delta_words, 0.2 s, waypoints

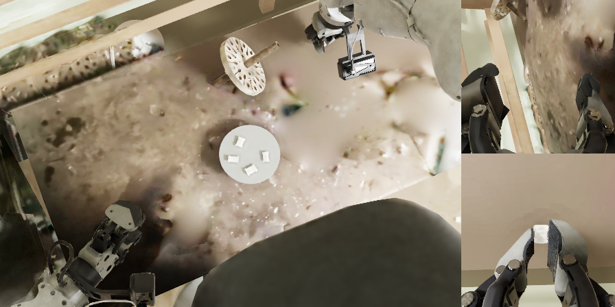R 196 951 426, 0 100 -1, -95 0 -31, 13. L -171 854 41, 55 43 72, -9 89 -46, 74. Camera 981, 0 98 19, 100 0 0

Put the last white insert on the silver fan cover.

R left 15 up 43 near 24 cw 2 close 13 L right 0 open 1
